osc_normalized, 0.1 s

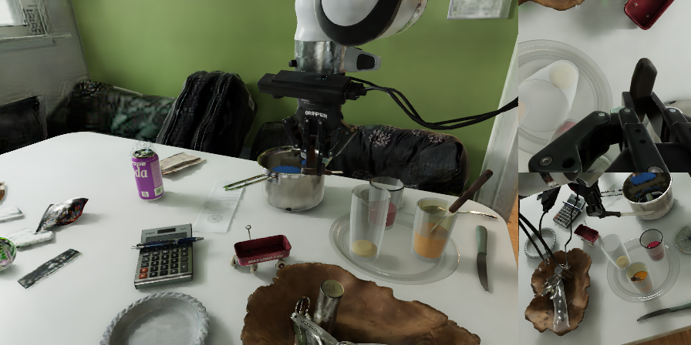R 603 132 170, 1 2 -100, 97 25 1, 19. Camera 229 557 428, 71 -56 -43, -63 -78 -3

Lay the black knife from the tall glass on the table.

[0.025, -0.005, -0.083, -0.067, -0.013, -0.025, 1.00]
